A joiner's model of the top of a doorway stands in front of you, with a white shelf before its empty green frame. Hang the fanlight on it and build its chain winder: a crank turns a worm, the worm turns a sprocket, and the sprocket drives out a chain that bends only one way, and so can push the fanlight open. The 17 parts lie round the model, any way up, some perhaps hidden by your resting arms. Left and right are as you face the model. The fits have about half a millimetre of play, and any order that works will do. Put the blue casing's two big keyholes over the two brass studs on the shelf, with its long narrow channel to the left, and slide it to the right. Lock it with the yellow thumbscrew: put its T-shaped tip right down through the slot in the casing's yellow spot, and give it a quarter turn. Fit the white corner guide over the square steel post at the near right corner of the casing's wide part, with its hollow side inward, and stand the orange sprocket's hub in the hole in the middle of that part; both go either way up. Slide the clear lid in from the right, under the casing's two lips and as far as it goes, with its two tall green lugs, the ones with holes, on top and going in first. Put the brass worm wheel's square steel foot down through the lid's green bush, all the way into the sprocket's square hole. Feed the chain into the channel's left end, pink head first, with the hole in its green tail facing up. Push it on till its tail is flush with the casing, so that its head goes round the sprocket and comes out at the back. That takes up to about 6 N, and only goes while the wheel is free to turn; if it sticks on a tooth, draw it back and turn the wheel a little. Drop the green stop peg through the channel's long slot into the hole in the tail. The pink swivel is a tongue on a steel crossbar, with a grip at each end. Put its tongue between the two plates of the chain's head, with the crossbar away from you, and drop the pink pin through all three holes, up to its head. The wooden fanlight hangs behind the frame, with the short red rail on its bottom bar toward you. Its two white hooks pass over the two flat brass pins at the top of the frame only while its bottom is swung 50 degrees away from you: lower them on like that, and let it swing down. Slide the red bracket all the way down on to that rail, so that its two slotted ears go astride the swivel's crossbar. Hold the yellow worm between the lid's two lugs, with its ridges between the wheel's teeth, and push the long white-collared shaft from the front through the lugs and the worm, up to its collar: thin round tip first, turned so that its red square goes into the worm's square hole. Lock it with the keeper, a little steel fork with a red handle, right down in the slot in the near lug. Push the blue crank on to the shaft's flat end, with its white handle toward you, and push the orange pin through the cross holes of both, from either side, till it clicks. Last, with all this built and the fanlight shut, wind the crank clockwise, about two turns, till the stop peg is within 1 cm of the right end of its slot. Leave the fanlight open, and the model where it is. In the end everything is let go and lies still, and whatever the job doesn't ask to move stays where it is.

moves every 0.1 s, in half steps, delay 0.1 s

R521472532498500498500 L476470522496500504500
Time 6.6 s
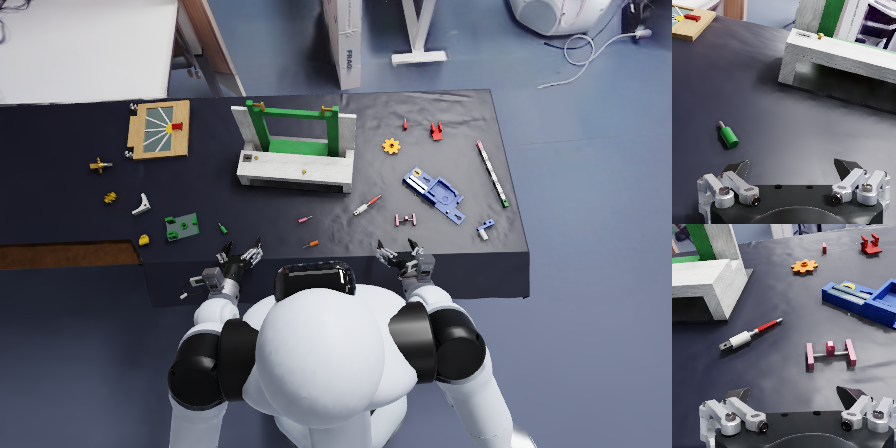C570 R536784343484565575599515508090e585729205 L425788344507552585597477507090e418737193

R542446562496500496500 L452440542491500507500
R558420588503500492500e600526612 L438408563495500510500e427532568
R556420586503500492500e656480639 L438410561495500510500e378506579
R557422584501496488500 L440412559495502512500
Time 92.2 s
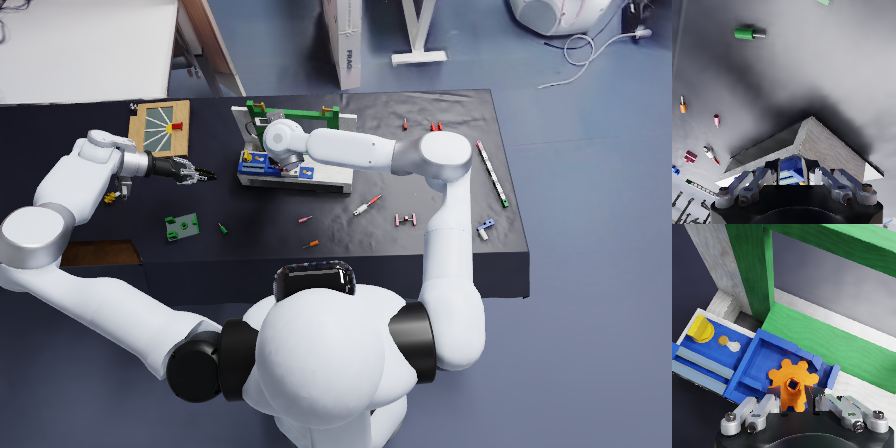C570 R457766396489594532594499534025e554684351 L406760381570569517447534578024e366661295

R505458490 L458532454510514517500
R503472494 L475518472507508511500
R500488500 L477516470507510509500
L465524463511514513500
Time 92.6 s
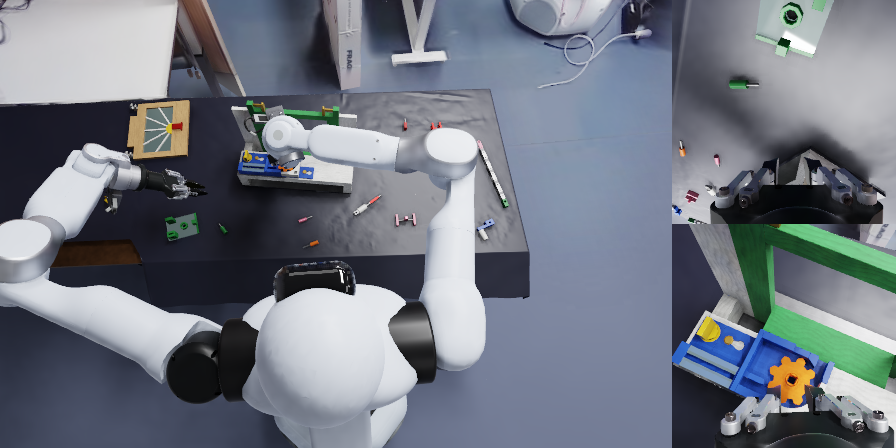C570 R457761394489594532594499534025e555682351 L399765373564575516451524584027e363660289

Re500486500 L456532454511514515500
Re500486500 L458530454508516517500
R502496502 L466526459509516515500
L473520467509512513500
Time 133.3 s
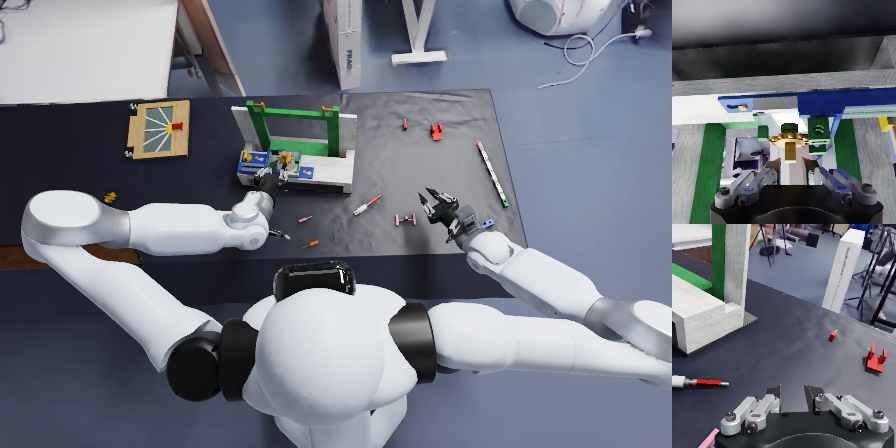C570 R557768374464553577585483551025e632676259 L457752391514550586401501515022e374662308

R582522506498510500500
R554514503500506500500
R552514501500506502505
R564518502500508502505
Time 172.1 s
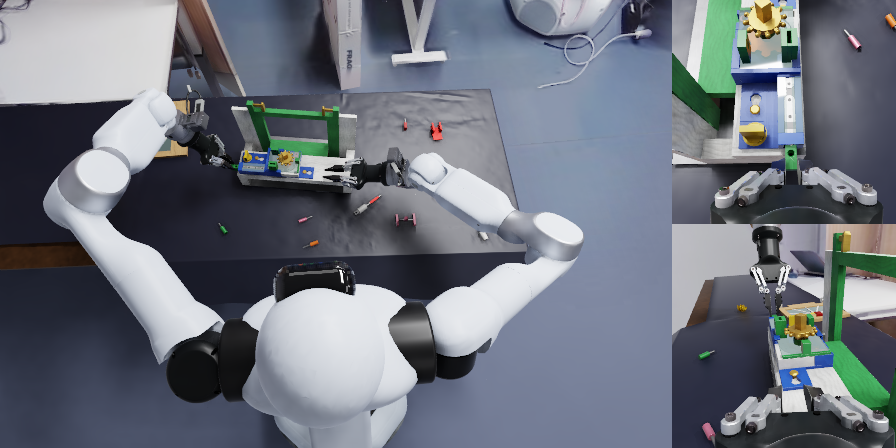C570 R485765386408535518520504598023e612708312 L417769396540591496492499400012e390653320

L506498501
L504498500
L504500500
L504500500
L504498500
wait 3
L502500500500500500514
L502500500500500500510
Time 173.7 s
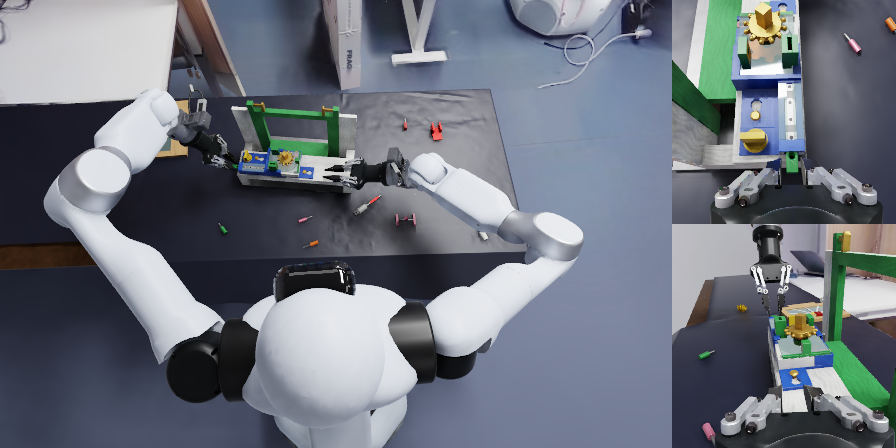C570 R485765386408535518520504598023e612708312 L419768396541591495491499400021e390653320

L478504502
L480504502
L480504502
L480502502502500500500
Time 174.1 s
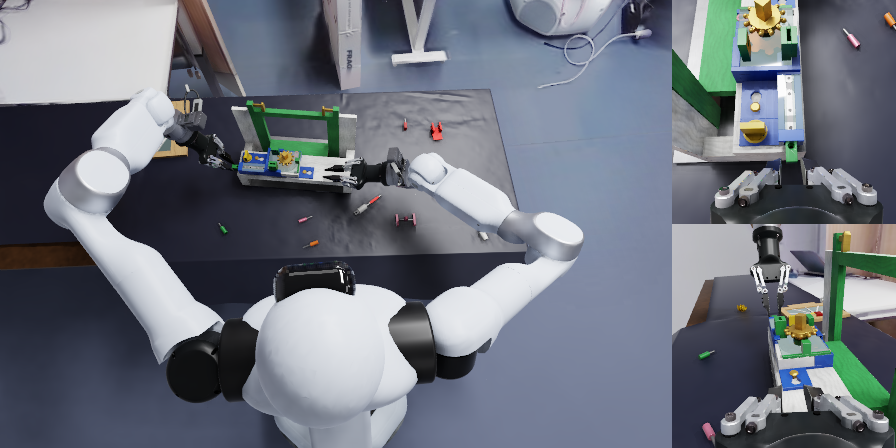C570 R485765386408535518520504598023e612708312 L415769396541591495491499400021e389653320

L480502502
L486502501500498500479
L492502499500500500479
L496502500500500500489
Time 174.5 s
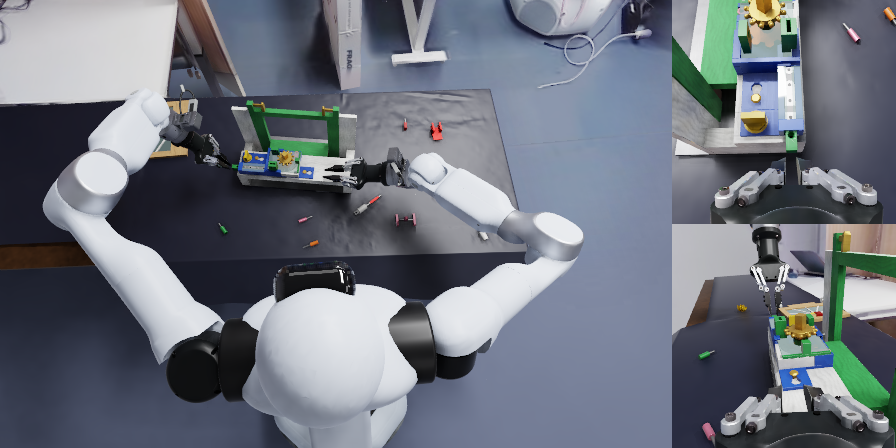C570 R485765386408535518520504598023e612708312 L413769396541591496491500400006e388654319

L496502500
L496502500
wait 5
L504500500
L512500499
L512500499
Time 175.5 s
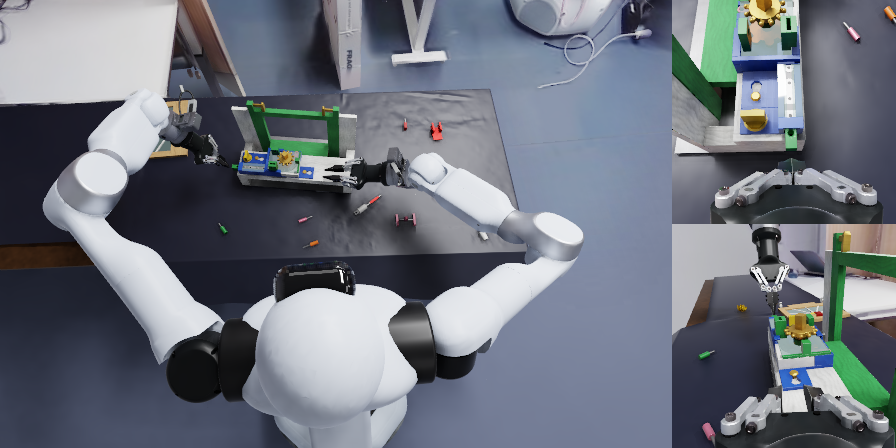C570 R485765386408535518520504598023e612708312 L413769396541591496492500400000e388654319

L516498497
L516498499
L516498499
L514498499
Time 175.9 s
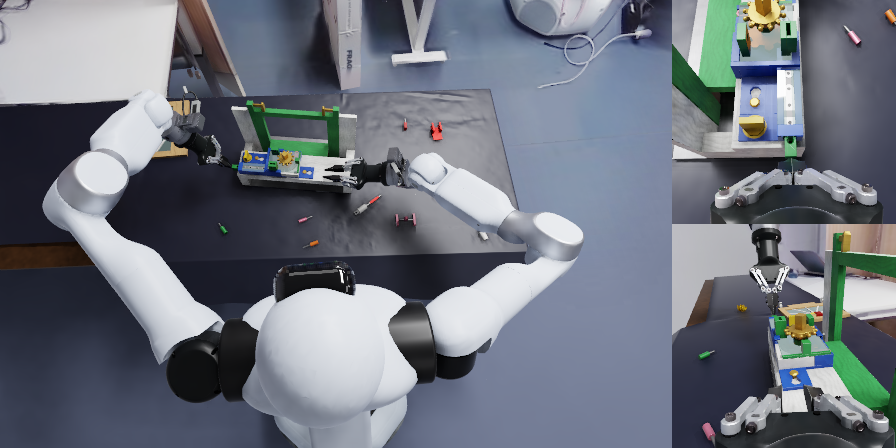C570 R485765386408535518520504598023e612708312 L415769396541591496492499400000e389654319

L518498500
L516496499
L518496500
L520496500
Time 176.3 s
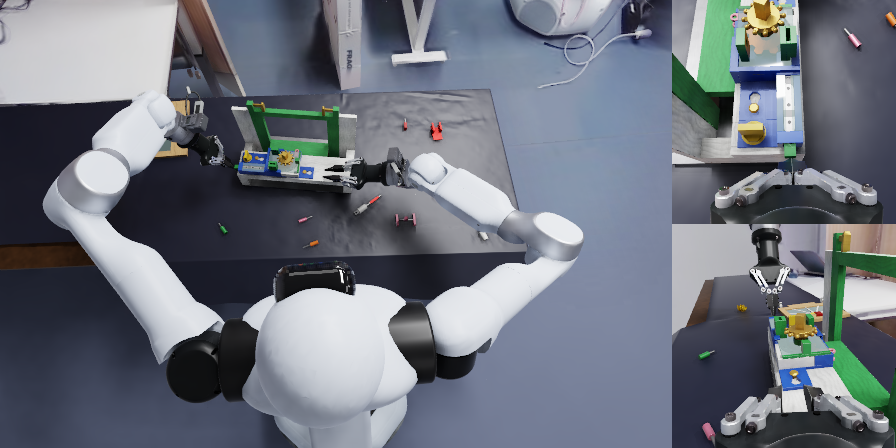C570 R485765386408535518520504598023e612708312 L417769396541591496492499400000e389653320

L518498500500500498500
L514498499
L514496501
L512496499
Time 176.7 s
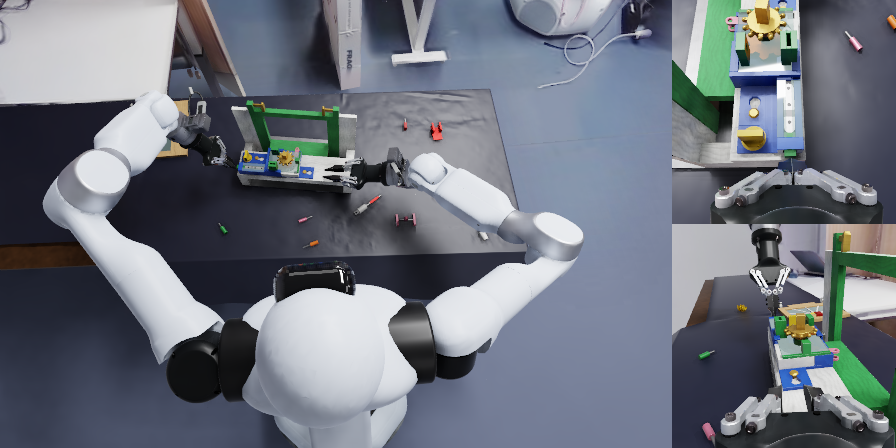C570 R485765386408535518520504598023e612708312 L419770395541591496492499400000e389653320

L510496501
L510496501
L508496503
L508496503
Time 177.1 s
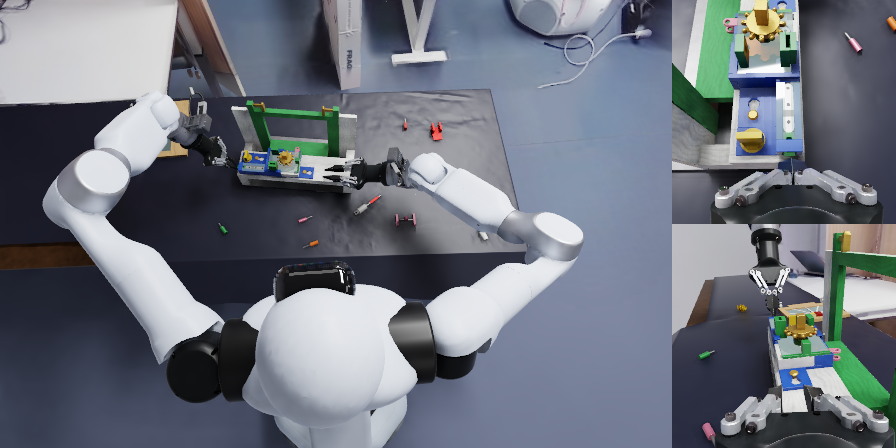C570 R485765386408535518520504598023e612708312 L419770395541591496492499400000e389652320

L506496503
L504496500
hold
hold
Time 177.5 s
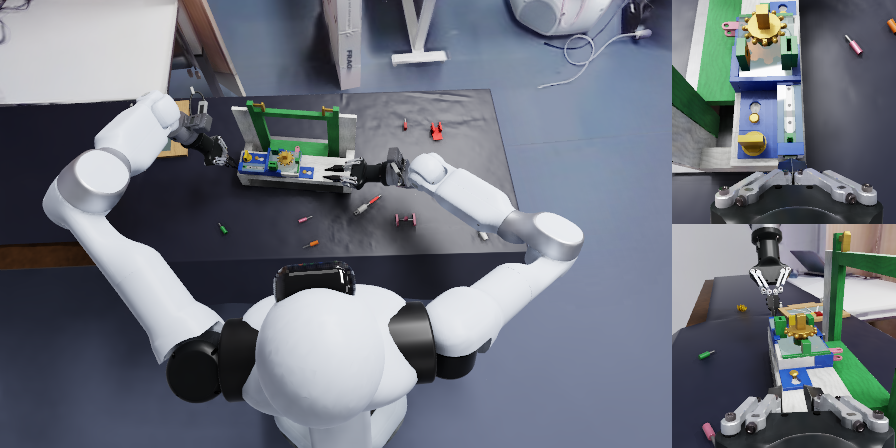C570 R485765386408535518520504598023e612708312 L420769395542591496492499400000e389652319

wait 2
L478476500502502500500
L456452500502502502500
L457466488513508513500
L477496472522516520500
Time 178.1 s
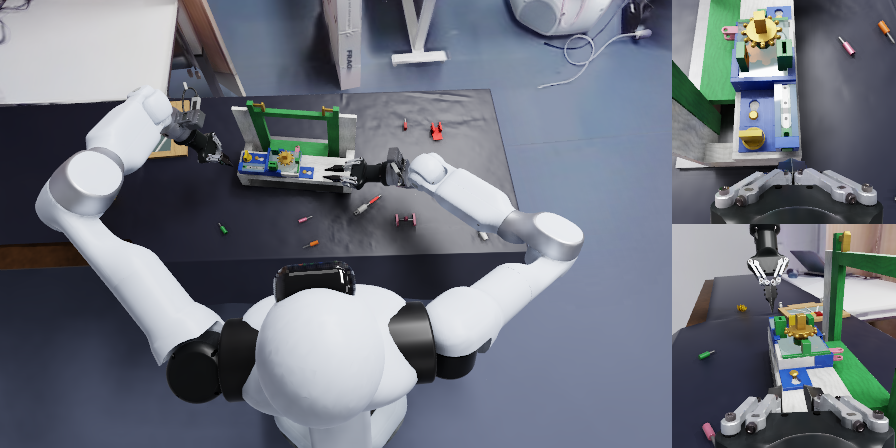C570 R485765386408535518520504598023e612708312 L416764395540592498490502401000e388649317

L499514444518522522514
L498520438516520524507
L498522436518520524508
L498522434516522524500
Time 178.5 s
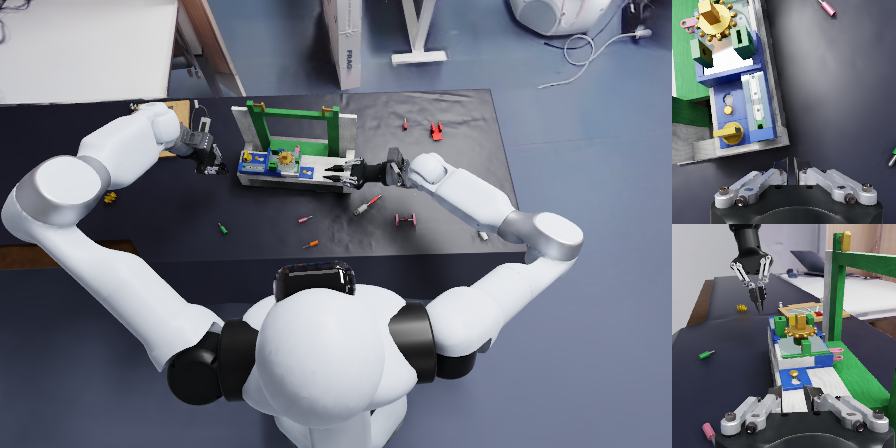C570 R485765386408535518520504598023e612708312 L414765388524597509475515404007e386638309

L499524428514522523510
L500524430514520525508e495470467
L501526428512520525512
L503524428512522525508
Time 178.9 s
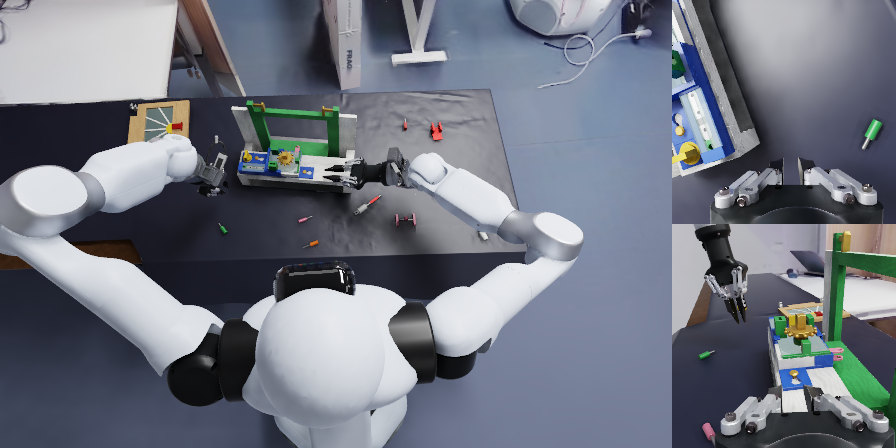C570 R485765386408535518520504598023e612708312 L413770376507598518458520412017e386630303

L498524430512522527510
L501524428509520529507
L498526430507520529506
L500524436506520527500
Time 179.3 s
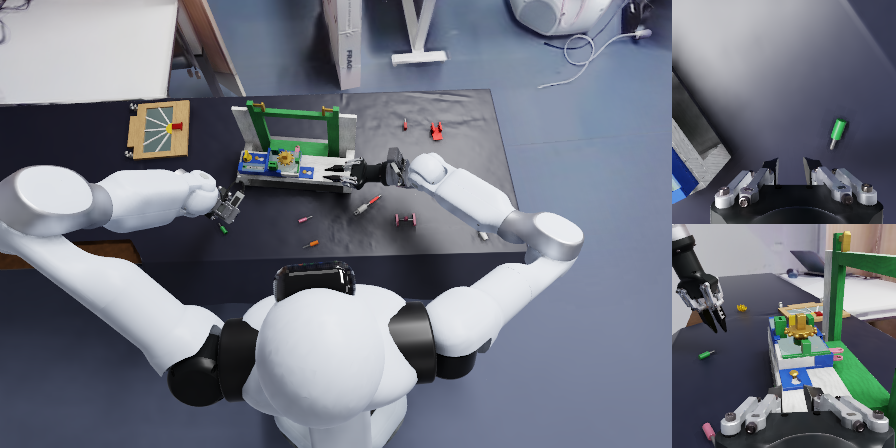C570 R485765386408535518520504598023e612708312 L413773364490595528441518421028e390626302

L498518454503512516500
L500516460501512516500
L495514467504512518500
L501516464503512516500
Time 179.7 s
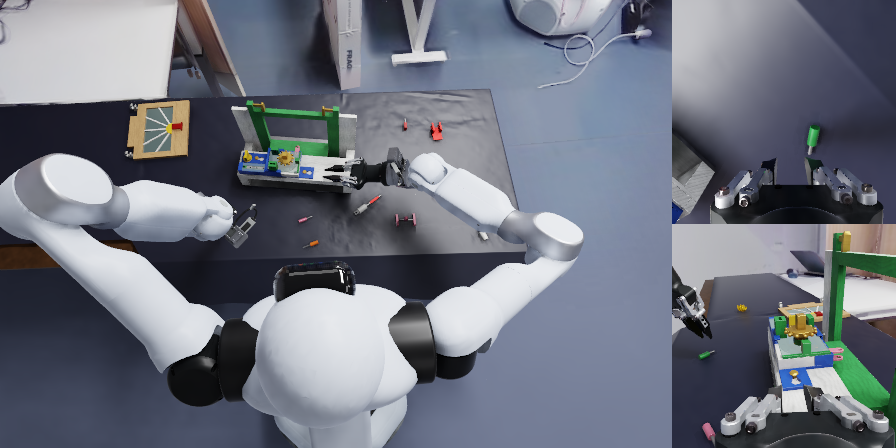C570 R485765386408535518520504598023e612708312 L412776356479592534432511428029e396625307

L499512472501508512500
L500510478499506510500
L500508482501506510500
L499508484501508512500e541504530
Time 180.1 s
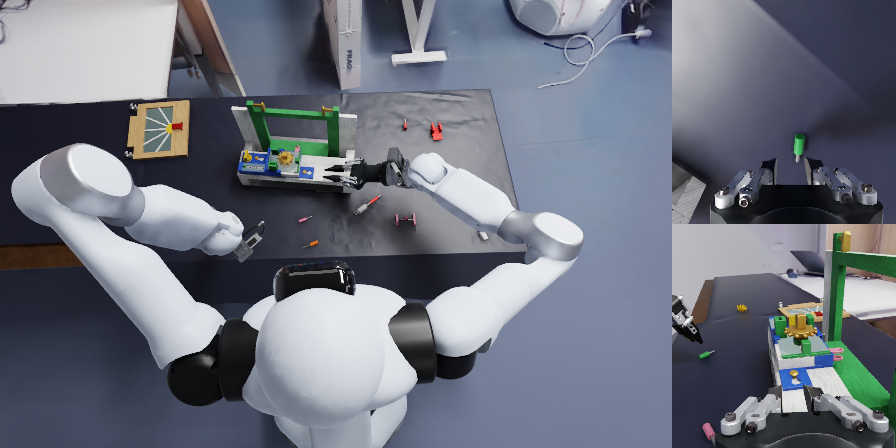C570 R485765386408535518520504598023e612708312 L412778351472589537427505432029e402627313

L502508482499508512500e545504530
L498508482501508512500
L498508482501506510500
L501506488
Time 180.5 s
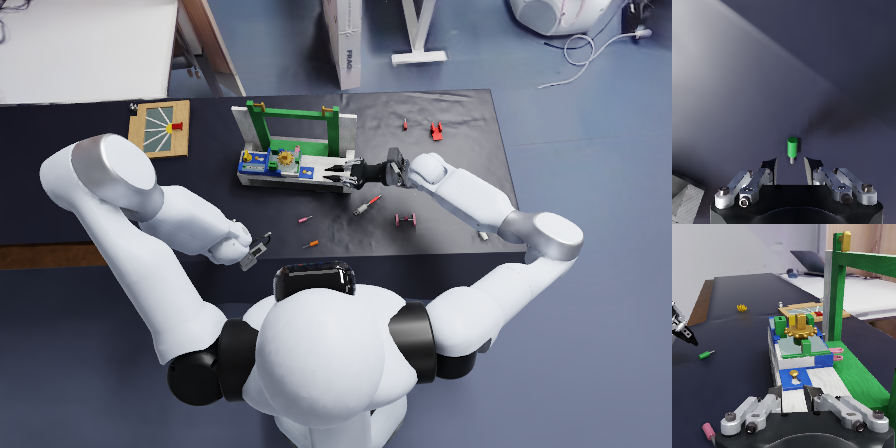C570 R485765386408535518520504598023e612708312 L412779349467586539424501435029e408628318

L500504496
hold
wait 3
L493516509
L489528515
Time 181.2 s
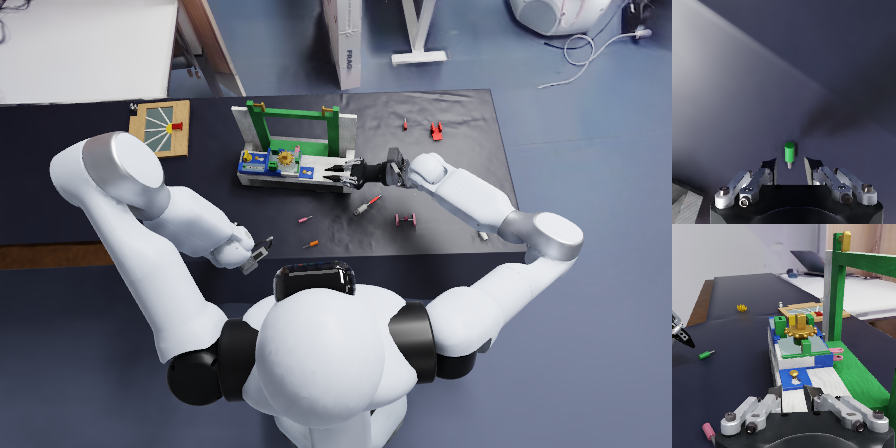C570 R485765386408535518520504598023e612708312 L412780348467586539423499436029e410630320

L485530515
L489520509
L489516507
L491516507
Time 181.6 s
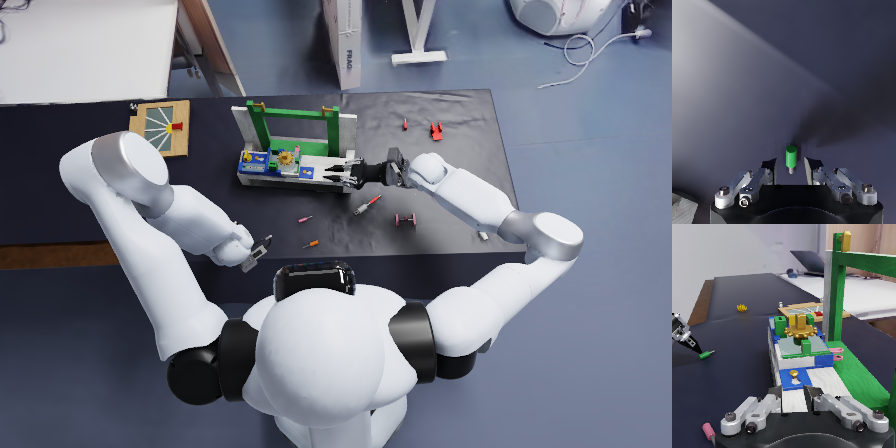C570 R485765386408535518520504598023e612708312 L411785350467586539423499436029e410634323

L491516507
L493514505
L494508503498500498500
L494510503
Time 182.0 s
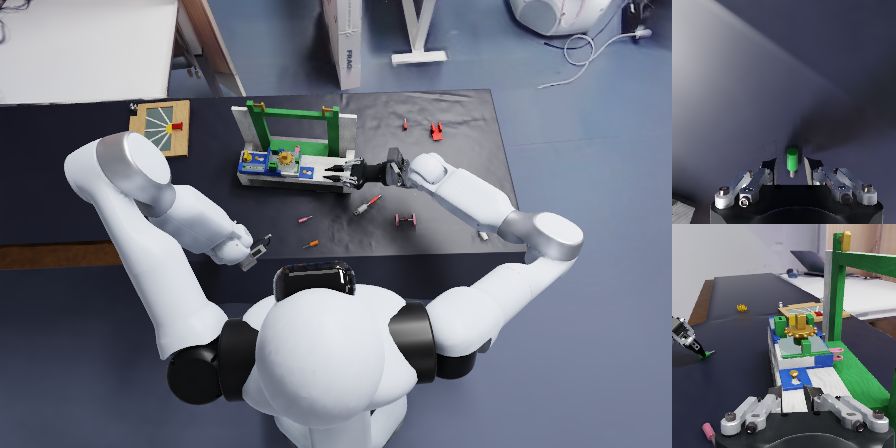C570 R485765386408535518520504598023e612708312 L410788351467586539423499436029e409636324

L491510507
L493510505
L496506502
hold
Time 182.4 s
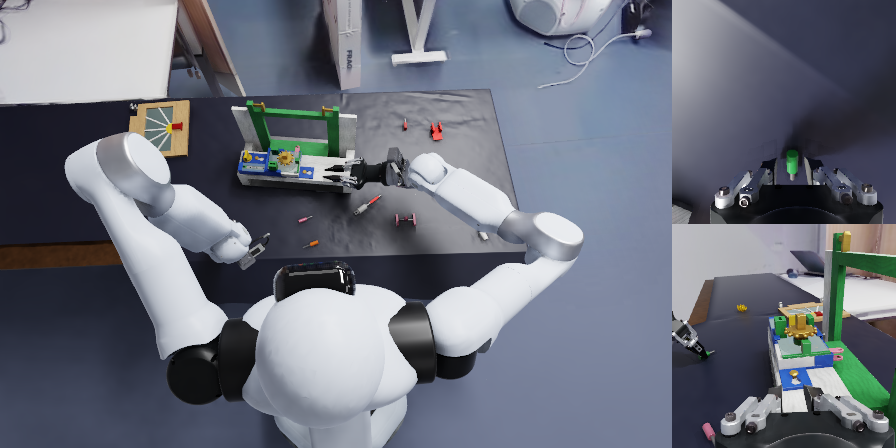C570 R485765386408535518520504598023e612708312 L409789352467586539423500436029e409637324

hold
hold
L498500500500500500471
L498500498500500500471
L498500498500500500481
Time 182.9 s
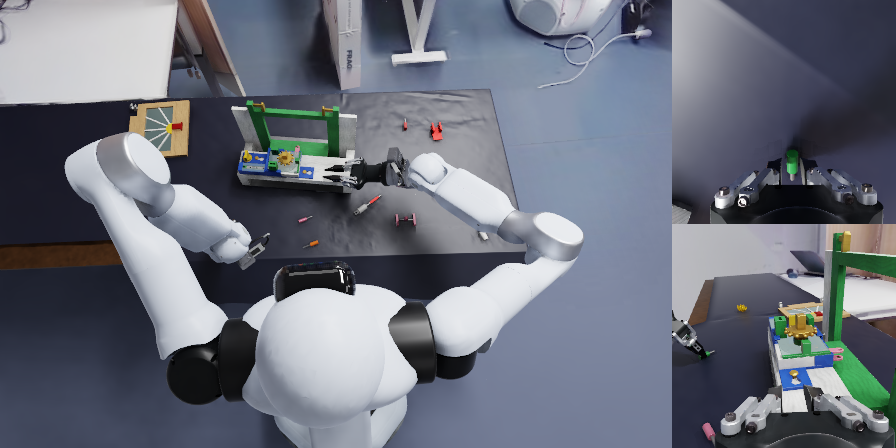C570 R485765386408535518520504598023e612708312 L409789353467586539423500436015e409637324

L498500500500500500490
L500500500500500500490
L500500500500500500490
L500484500
L500468500
L500450500
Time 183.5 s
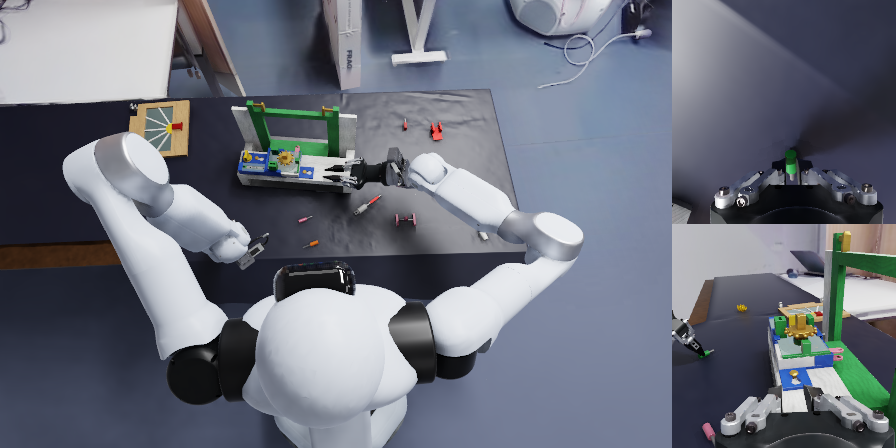C570 R485765386408535518520504598023e612708312 L409787352468586539423500436011e409635323

L500442500
L500462502
L498486502
hold
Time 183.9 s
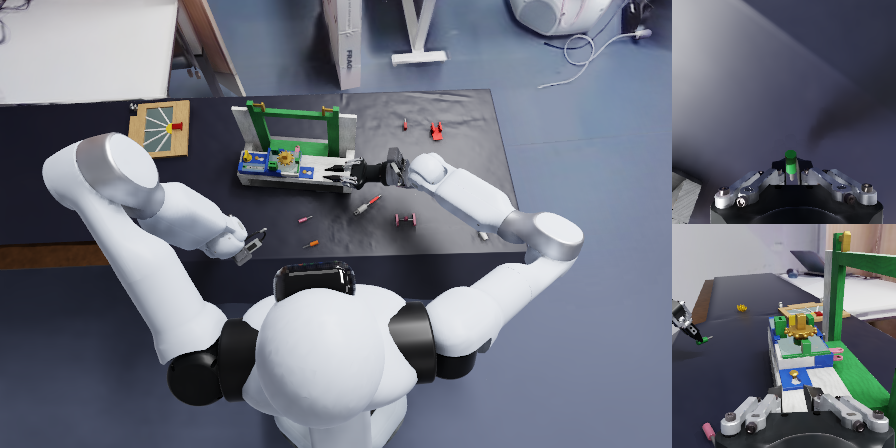C570 R485765386408535518520504598023e612708312 L409779353468586539423500436011e409627317

hold
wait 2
R478490498486506495500 L503472508505492486490
R456480494471514491500 L508446517509486473490
R435460486470514493500 L508434527513482469490
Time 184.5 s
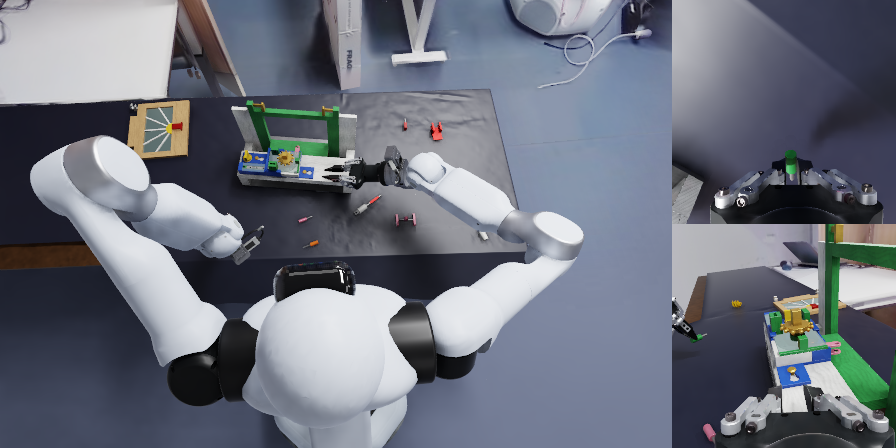C570 R483765386410540519525511596023e611708312 L410776353472588539425506434011e405625313

R431458482472514493500 L507438529511482469490
R453470488482508496500 L506462519506488480490
R451470487482508496500 L504464524508488481490
R447474491475516492500 L510460525507486472490
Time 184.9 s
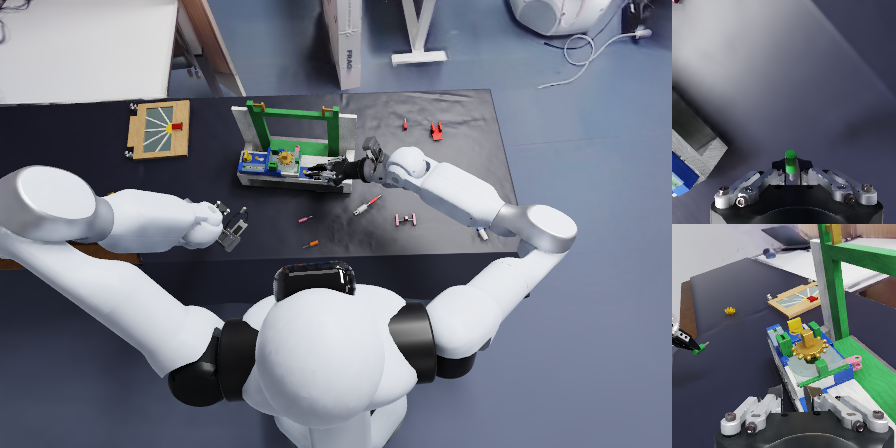C570 R472760385415549520537529588023e607708317 L412766357486590541436524427011e393618296

R451468485484508497500 L500466526508488481490e474490451
R459472488484510497500 L501468528506488478490
R456478494475518492500 L508466527503486470490
R459474488484508497500e477474536 L504458541505482466490
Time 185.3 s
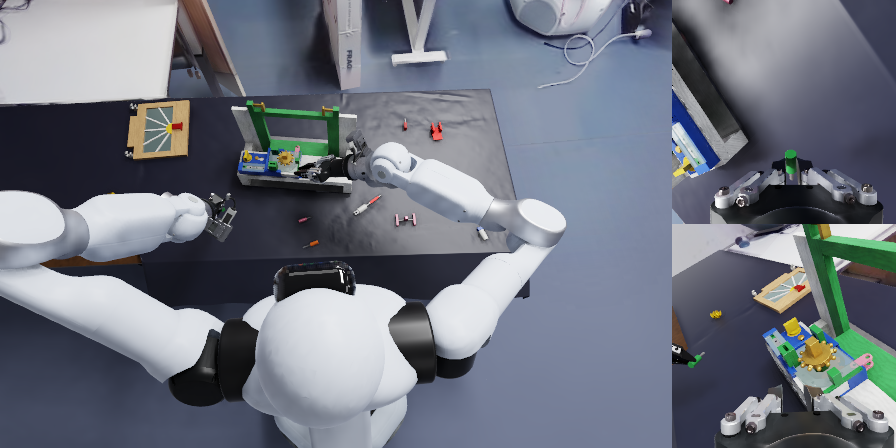C570 R464755383419555521547539580023e604709321 L413760361498590543447535423011e387617287

R484484497e498458524 L506460541505480466490
R506504503 L506466541503480466490
R504504500 L506470541501482466490
Re503472508 L506474543499484468490
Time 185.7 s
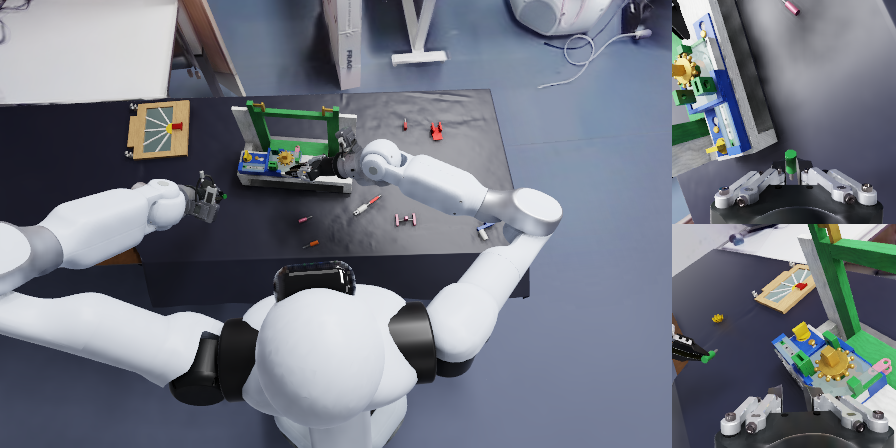C570 R460753382420557520548541577023e601704326 L416753368517588545471548417011e378622277

Re503464510 L508474543499484468490
R504502502 L508480543497484466490e461546486
L508486539495484465490e461550492
L506488541495484465490
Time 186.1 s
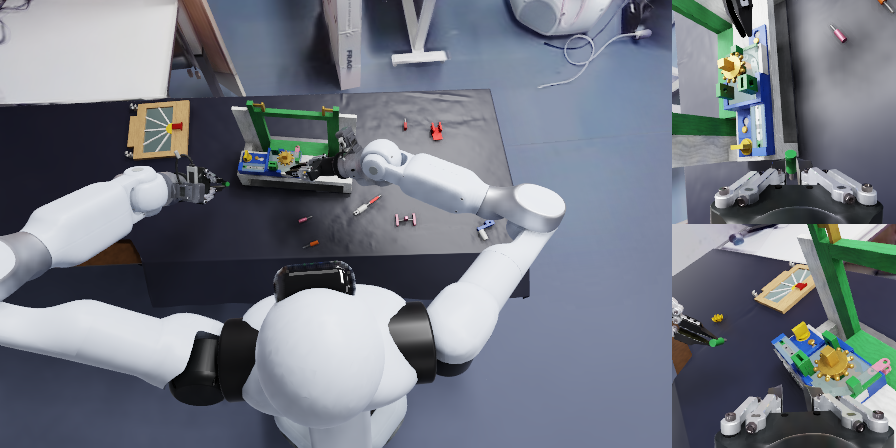C570 R460753382420557520548541577023e601700327 L418749375533583544493549413011e371630274

Re501464512 L508490541493484465490
Re501458512 L506494539491484467490
L506496539491486467490
L507498537489488467490
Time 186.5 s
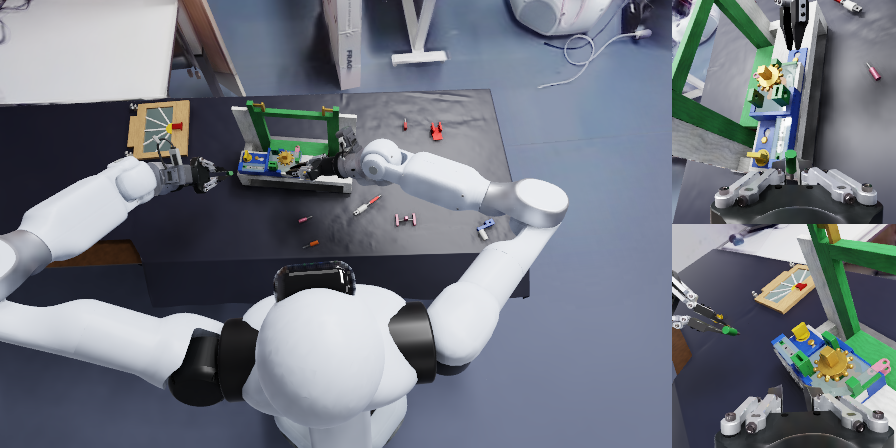C570 R460753382420557520548541577023e601697328 L421747382549575543514542410011e367638277

L503502536487488467490
Re499470508 L503504536487488467490
Re499468510 L503508534485488468490
L503510532483488468490
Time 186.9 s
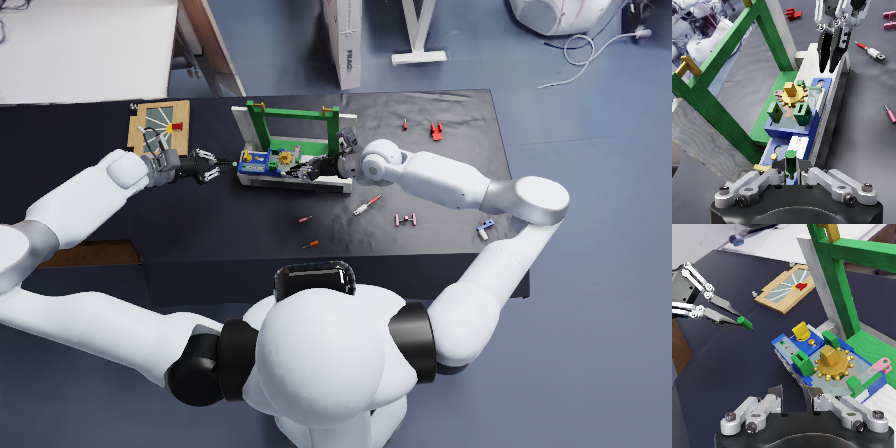C570 R460753382420556520548542577023e601695329 L423748387562567541529529409011e366644283

L503510532483490468490
L501514528483490470490
L501514528482492472490
Re497476508 L500510518490496483490
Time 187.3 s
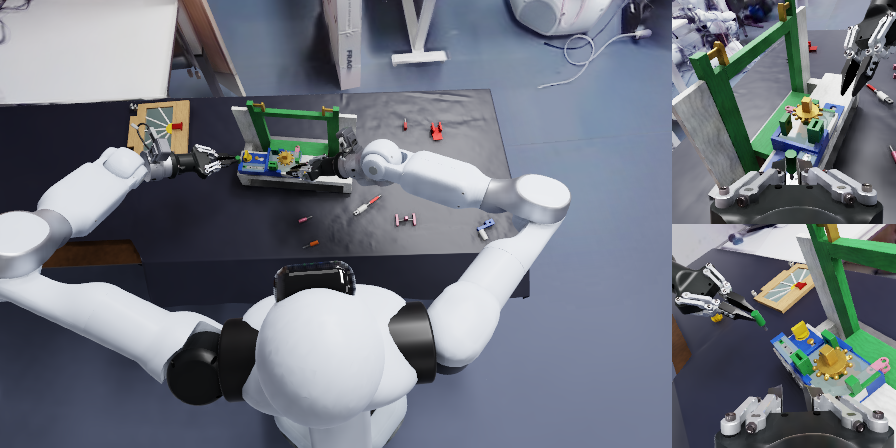C570 R460753382420557520548541577023e601693329 L424750393574556537540508409011e366652291

Re497474508 L495514512496498496490
L497516506
L502516504498498498490
L500516504
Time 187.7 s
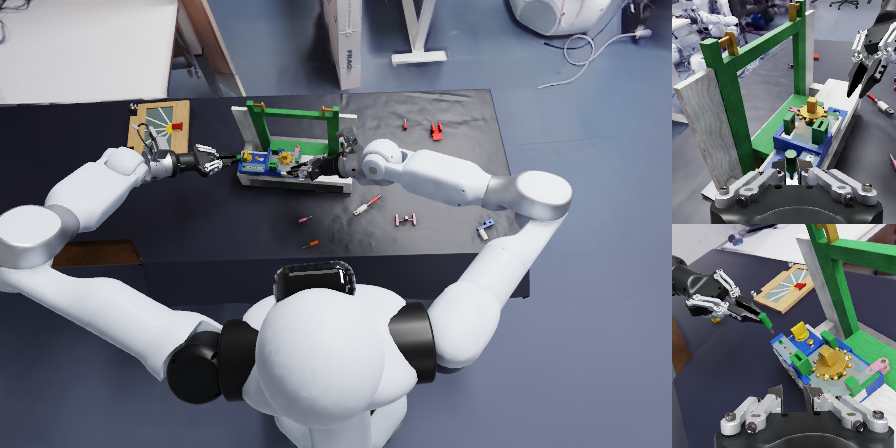C570 R460753382420557520548541577023e601691330 L424753394576553536541503409011e367655295

L500516504
L500514504500500498490
Re497482506 L500512504
Re497484506 L498508502
